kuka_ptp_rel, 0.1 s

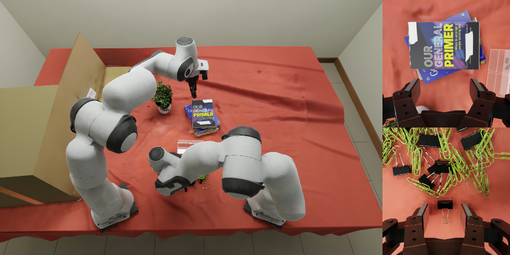R joints 31 30 -13 -126 15 155 109, 146 149 22, 0 0 -100, -100 1 0, 39. L joints 13 17 10 -98 -11 119 13, 526 -26 301, 1 -14 -99, -100 -3 0, 60. Camera -186 8 1181, 48 -1 -88, -2 -100 1

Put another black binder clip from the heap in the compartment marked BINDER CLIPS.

R: PTP_REL {A1 -0.02, A2 0.05, A3 0.02, A4 0.03, A5 0.01, A6 -0.02, A7 0.01}
R: GRIP(39.2)
L: GRIP(60.0)
